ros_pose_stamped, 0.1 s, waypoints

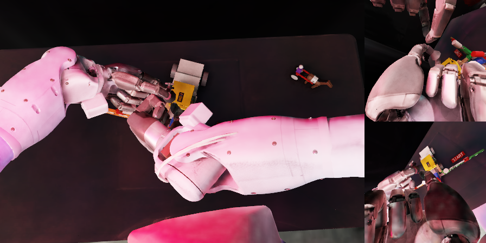R 417 43 282, 78 -23 -58, -25 -97 5, 27, tips -52 -70 199, -47 -105 199, -28 -75 101, -8 -76 93, 11 -84 84. L 447 39 250, -55 -84 -3, 23 -11 -97, 38, tips -50 72 197, -49 120 196, -28 79 97, -7 80 91, 12 87 82. Camera 240 24 946, 20 -2 -98, -11 -99 0
right_pose: {position: {x: 0.4171, y: 0.0425, z: 0.2822}, orientation: {x: 0.882, y: -0.099, z: 0.454, w: 0.080}}
right_gripper: {position: 0.0269}
right_thumb: {thumb_x: -0.0516, thumb_y: -0.0704, thumb_z: 0.1988}
right_index: {index_x: -0.0472, index_y: -0.1051, index_z: 0.1986}
right_middle: {middle_x: -0.0282, middle_y: -0.0746, middle_z: 0.1010}
right_ring: {ring_x: -0.0083, ring_y: -0.0757, ring_z: 0.0926}
right_little: {little_x: 0.0113, little_y: -0.0839, little_z: 0.0837}
left_pose: {position: {x: 0.4474, y: 0.0392, z: 0.2496}, orientation: {x: -0.292, y: -0.656, z: 0.687, w: 0.112}}
left_gripper: {position: 0.0375}
left_thumb: {thumb_x: -0.0503, thumb_y: 0.0718, thumb_z: 0.1965}
left_index: {index_x: -0.0489, index_y: 0.1203, index_z: 0.1960}
left_middle: {middle_x: -0.0276, middle_y: 0.0788, middle_z: 0.0966}
left_ring: {ring_x: -0.0069, ring_y: 0.0802, ring_z: 0.0907}
left_little: {little_x: 0.0124, little_y: 0.0867, little_z: 0.0822}

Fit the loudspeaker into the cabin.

right_pose: {position: {x: 0.4207, y: 0.0422, z: 0.2782}, orientation: {x: 0.886, y: -0.100, z: 0.447, w: 0.076}}
right_gripper: {position: 0.0282}
right_thumb: {thumb_x: -0.0514, thumb_y: -0.0707, thumb_z: 0.1987}
right_index: {index_x: -0.0472, index_y: -0.1050, index_z: 0.1986}
left_pose: {position: {x: 0.4477, y: 0.0406, z: 0.2489}, orientation: {x: -0.291, y: -0.657, z: 0.686, w: 0.113}}
left_gripper: {position: 0.0000}
left_middle: {middle_x: -0.0278, middle_y: 0.0789, middle_z: 0.0964}
left_ring: {ring_x: -0.0069, ring_y: 0.0801, ring_z: 0.0908}
